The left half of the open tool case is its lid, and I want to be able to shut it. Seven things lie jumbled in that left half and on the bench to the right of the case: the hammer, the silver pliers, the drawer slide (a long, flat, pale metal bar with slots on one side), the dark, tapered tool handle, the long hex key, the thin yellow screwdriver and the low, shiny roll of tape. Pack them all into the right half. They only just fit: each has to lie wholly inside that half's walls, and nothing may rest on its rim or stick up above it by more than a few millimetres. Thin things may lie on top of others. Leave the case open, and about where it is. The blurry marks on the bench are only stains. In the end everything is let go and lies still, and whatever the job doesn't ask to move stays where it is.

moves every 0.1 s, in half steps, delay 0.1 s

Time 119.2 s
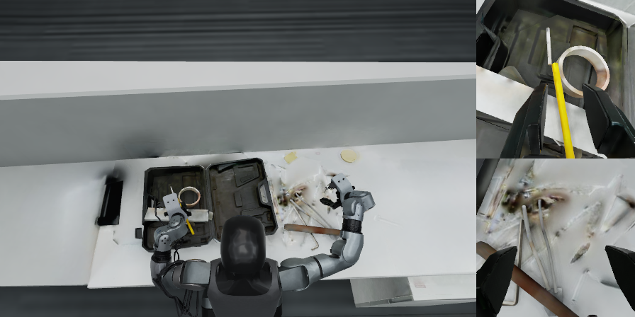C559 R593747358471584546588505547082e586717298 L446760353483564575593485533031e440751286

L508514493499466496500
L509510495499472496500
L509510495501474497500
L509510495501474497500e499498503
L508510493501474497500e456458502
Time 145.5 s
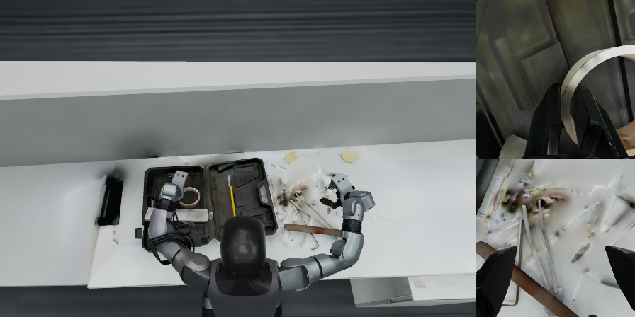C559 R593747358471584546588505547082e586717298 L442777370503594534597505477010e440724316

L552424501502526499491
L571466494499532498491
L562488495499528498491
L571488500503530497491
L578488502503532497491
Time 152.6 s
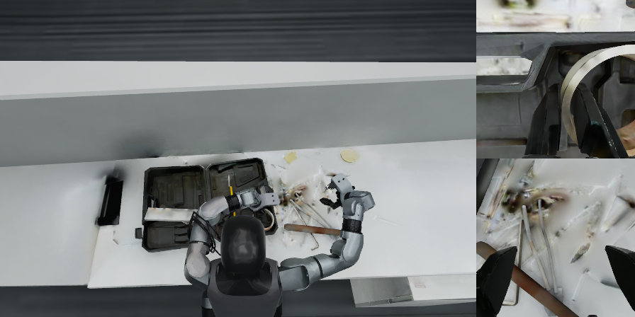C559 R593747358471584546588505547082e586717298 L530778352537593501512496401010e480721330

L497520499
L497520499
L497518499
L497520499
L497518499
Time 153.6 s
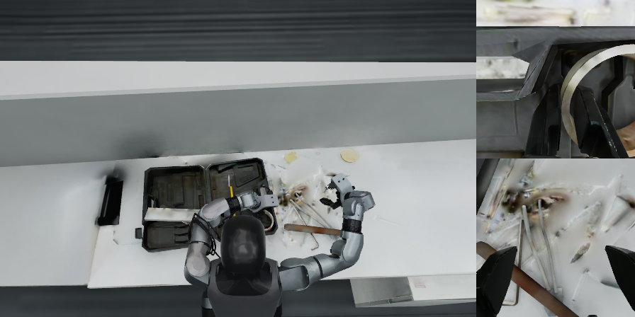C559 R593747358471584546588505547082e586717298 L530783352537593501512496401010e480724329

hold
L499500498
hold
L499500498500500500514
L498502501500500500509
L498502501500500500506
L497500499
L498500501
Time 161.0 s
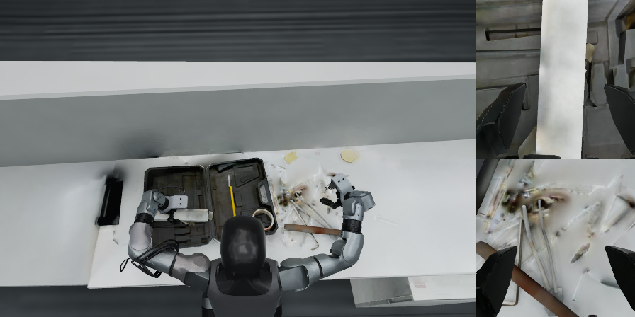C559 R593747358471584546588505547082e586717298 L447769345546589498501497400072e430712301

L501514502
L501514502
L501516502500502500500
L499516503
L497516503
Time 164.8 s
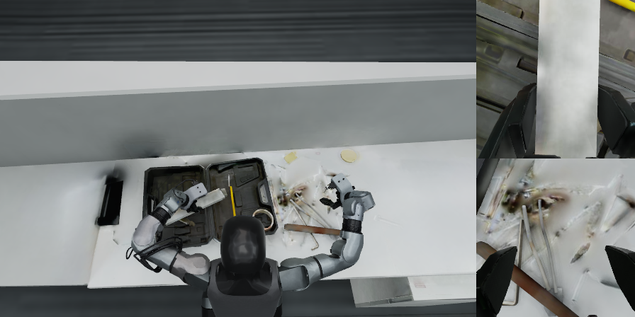C559 R593747358471584546588505547082e586717298 L466768355541589521551497414049e432712306

L557486532504458499490
L558486533503458497490
L559484535503458497490e534530543
L555486537503456497490e537536541
L555484537505456496490
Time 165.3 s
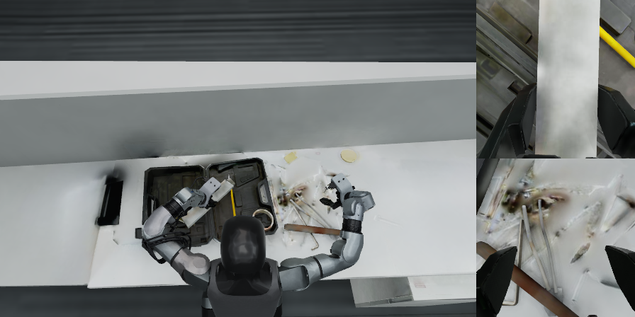C559 R593747358471584546588505547082e586717298 L478770360531589532575498434049e440718316

L554482539506456498490
L557484538505456496490
L557482536504456494490
L540470547509452496490
L524472551509450501490
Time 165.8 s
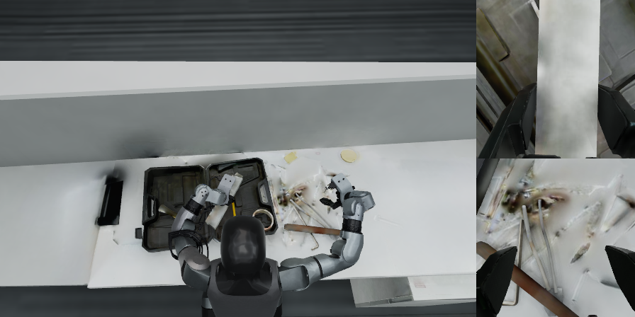C559 R593747358471584546588505547082e586717298 L493772366521590539592496461049e457736322

L534484543507454502490
L547488538506460500490
L543492533507466502490
L534492528508472503490
L528490523508478503490e548496503
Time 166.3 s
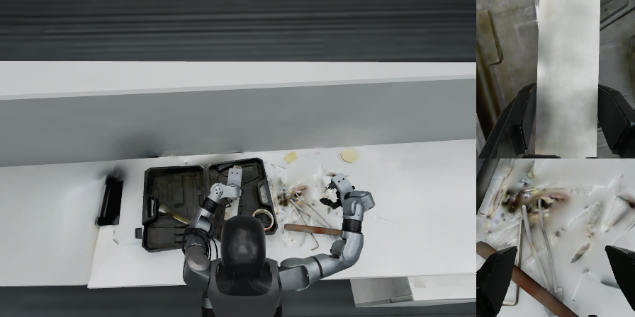C559 R593747358471584546588505547082e586717298 L501772372506590543600497492049e470739325

L526488522507482502490e544494502
L521486522508486499490
L517484521509488501490
L522484519509492501490
L526482518508492499490
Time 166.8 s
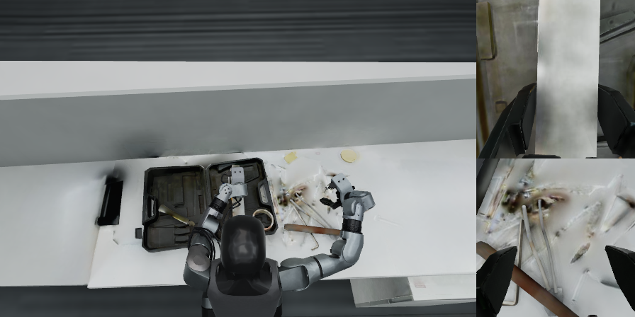C559 R593747358471584546588505547082e586717298 L504775375498590543600499507049e477739325

L525484516508494499490
L518482514508498499490
L516480513509502501490
L515478511509504501490
L515476511509504501490
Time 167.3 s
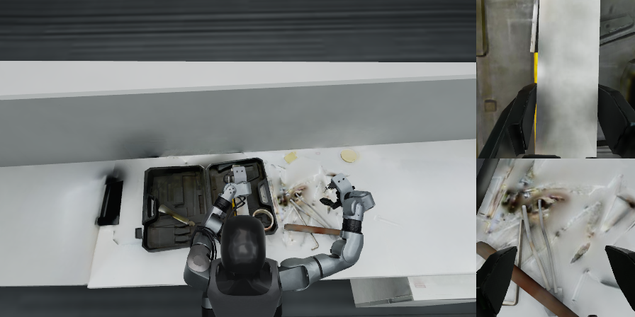C559 R593747358471584546588505547082e586717298 L506776376496591542599499512049e479737325

L516476509510506498490
L516476509510506498490
L516476509510506498490
L514476509509504501490
L514476509509506501490
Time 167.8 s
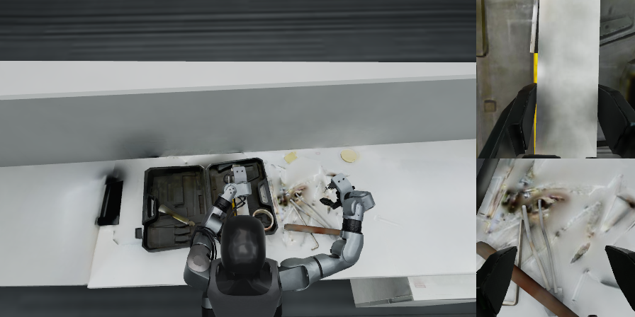C559 R593747358471584546588505547082e586717298 L506776376496590542599499512049e479737325

L514478509508506499490
L516476509508506499490
L514476509509504501490
L514476509509504501490
L516476509508506499490
L514476509508506499490
L516476509508506499490
L515476511509506501490
L515476511509504501490
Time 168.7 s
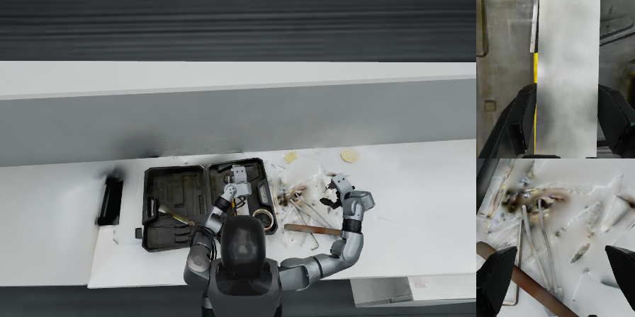C559 R593747358471584546588505547082e586717298 L506776376496591542599499512049e479737325

L516476509508504499490
L516476509510506498490
L516476509510506498490
L518476508510506498490
L516478509508506499490
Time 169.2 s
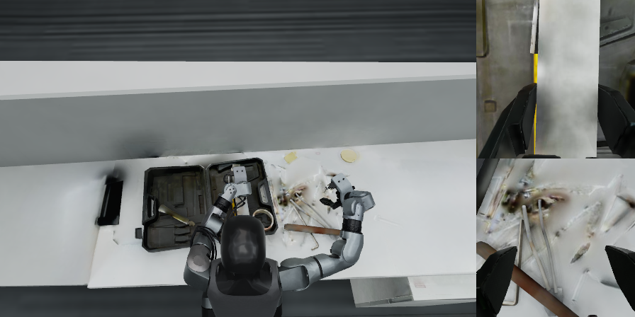C559 R593747358471584546588505547082e586717298 L506775376496590543599499513049e479737325

L516478509508506499490
L516478507508506499490
L514478509509506501490
L516478509508506499490
L518484508509506501490
L520488507509506501490
L518490508509504501490
L518494508508504499490
L518496508508506499490
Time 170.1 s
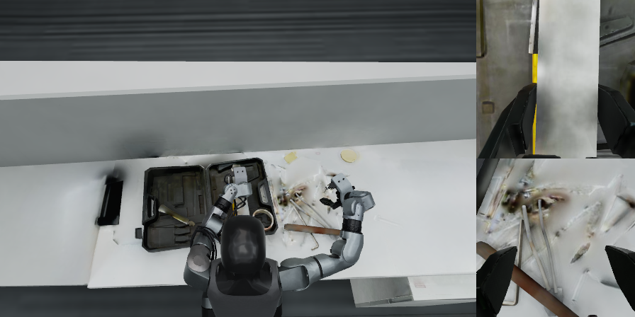C559 R593747358471584546588505547082e586717298 L506777376495590543599499513049e480738325

L516494509509506501490
L516494507509506501490
L516496507508504499490
L516494507508506499490
L516492509508506499490
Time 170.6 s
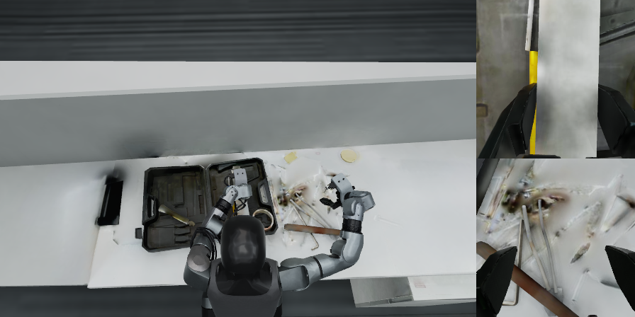C559 R593747358471584546588505547082e586717298 L506780376495590543599499513049e480739324

L516496509509506501490
L514496509509504501490
L514496509508504499490
L516496507506506500490
L515498505506506500490
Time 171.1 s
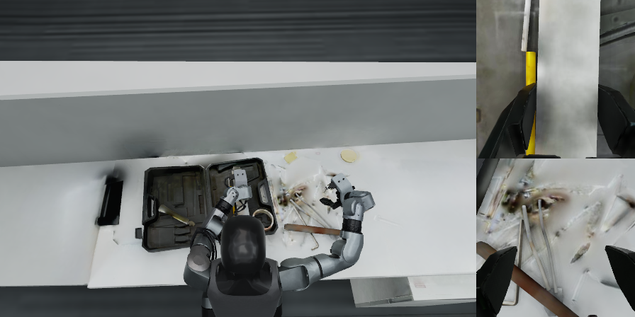C559 R593747358471584546588505547082e586717298 L507782377495589545599499513049e480739324

L514502503504506500490
L514504503504506500490
L512502504504506500490
L500500500500500500490
L500500500
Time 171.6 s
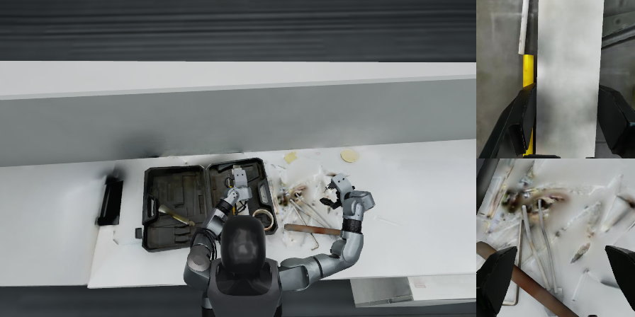C559 R593747358471584546588505547082e586717298 L507784378495589546599498513048e480739324

L506500498
L506500498
L507498497
L507500497
L507500497501504502514
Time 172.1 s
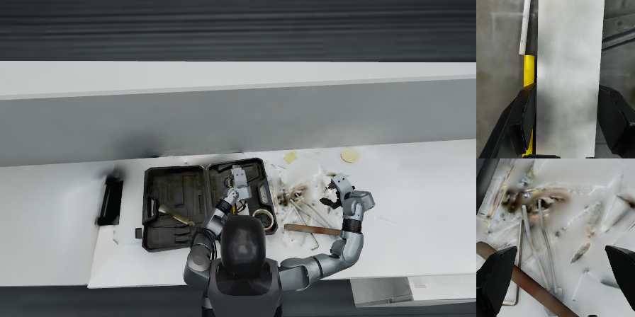C559 R593747358471584546588505547082e586717298 L506784378496589546599497514048e480739324

L507498497501504502507
L507498497501504502505
L512488504504506500500
L512486504504506500500
L512486504504506500500
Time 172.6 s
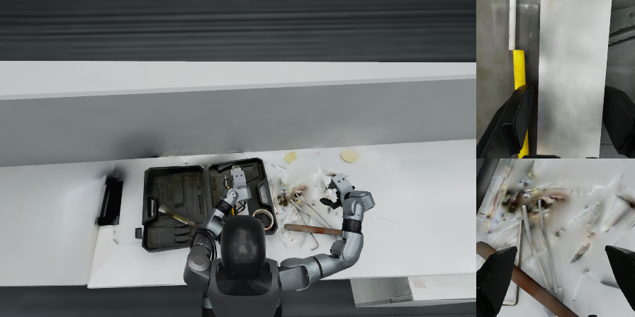C559 R593747358471584546588505547082e586717298 L506785377495590544599498515055e480740324

L512470504502508499500
L512452504499510498500
L513412506497516497500
L511382506494524496500
L496410500495536498500
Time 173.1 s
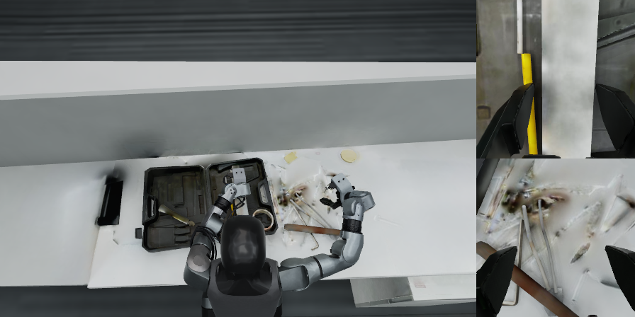C559 R593747358471584546588505547082e586717298 L505777377497591541599499511055e479736325

L479454491495544498500
L470480488498550501500
L475480490499552498500
L475484490500554500500
L471484492501554502500
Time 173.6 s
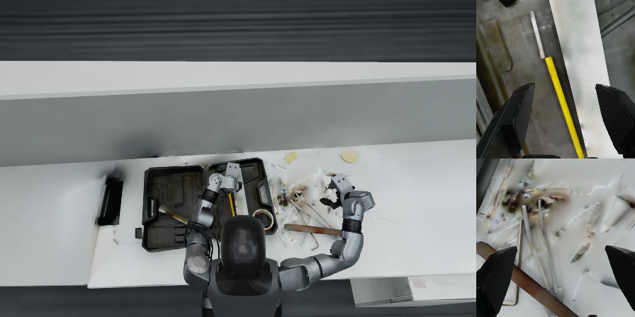C559 R593747358471584546588505547082e586717298 L497770375509594534598497482055e471730328

L467486491501552504500
L464486490501552504500
L464488490502552506500
L462488491501552508500
L467492491500552506500
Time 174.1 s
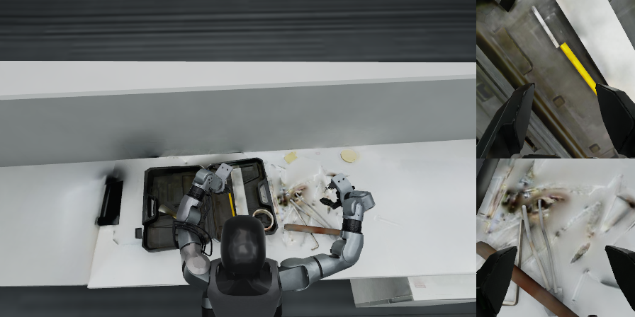C559 R593747358471584546588505547082e586717298 L487768372521594527586495449055e460723328

L464494490500550506500
L463496487500550506500
L462494485500552506500
L460494481501552508500
L458496475501552508500
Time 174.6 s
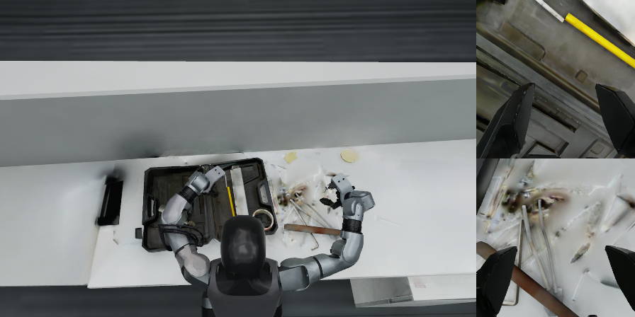C559 R593747358471584546588505547082e586717298 L476768369527595517564496423055e450716325

L459494471499550509500
L461494470501550508500
L461494470501550508500
L458494469501552508500
L458496469501552508500
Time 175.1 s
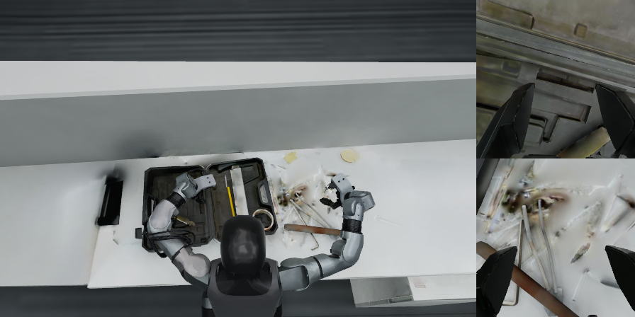C559 R593747358471584546588505547082e586717298 L465768363526596507535497406055e441712318

L455496468501550508500
L455498468501550508500
L455498468503550507500
L456498470503550507500
L454498470503548507500
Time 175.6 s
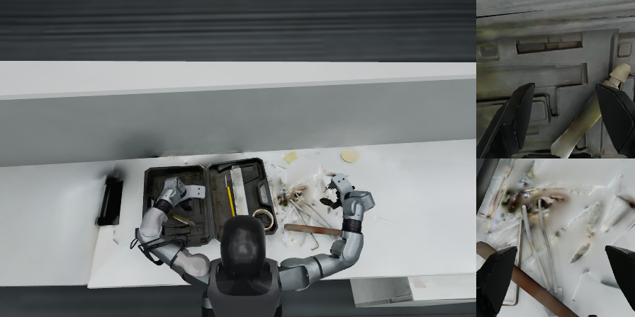C559 R593747358471584546588505547082e586717298 L454769355523597498500498400055e435711311

L470498484502532506500
L472500487502530506500
L472502489501528504500
L470504488503528503500
L478500493503518503500
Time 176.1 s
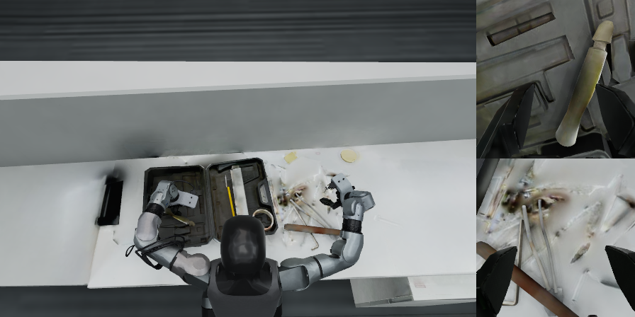C559 R593747358471584546588505547082e586717298 L446770351519598493475498403055e433711308

L481500496503516503500
L484502498501514504500
L481504496501514504500
L483502496501514502500
L486502497503514501500
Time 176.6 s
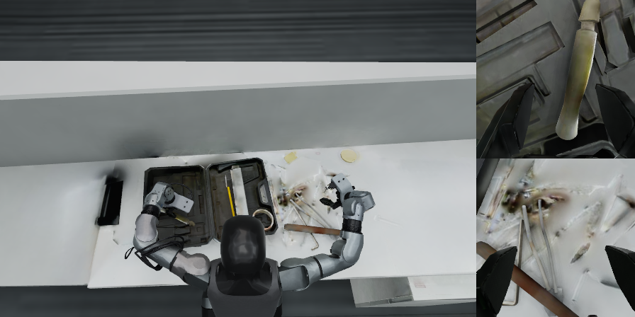C559 R593747358471584546588505547082e586717298 L442771349516598492463499407055e433712307

L486502497503514501500
L489502498503512501500
L492500501501506502500
L499498503
L501498504
